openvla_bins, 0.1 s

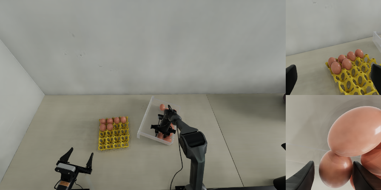R 120 277 978, -18 75 63, 97 22 1, 49. L -309 294 720, 17 -68 71, 97 25 0, 99. Camera 968, 3 -63 -78

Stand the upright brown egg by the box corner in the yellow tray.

128 128 129 128 128 128 112 128 128 128 128 128 128 255
